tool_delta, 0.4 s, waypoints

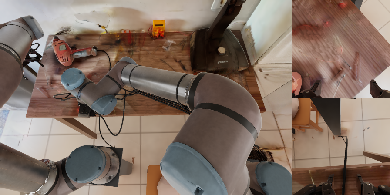R -252 782 281, 1 100 0, -100 1 6, 46. L -559 686 443, 8 100 -5, -63 1 -78, 88. Camera 814, -2 91 40, 100 2 0

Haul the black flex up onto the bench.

R501499516500500501459 L500500500500500500499
